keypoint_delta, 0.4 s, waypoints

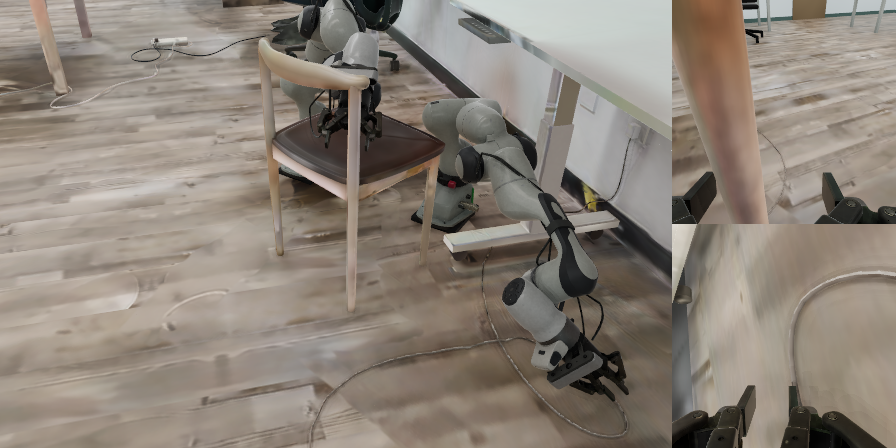R 650 1068 884, 71 64 -29, -65 76 8, 31. L 22 592 1188, -16 43 -89, -98 -1 18, 88. Camera 1107, 0 56 83, 100 0 0

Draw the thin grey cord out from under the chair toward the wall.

R497493501496506502501499502 L503491510502499498502498499
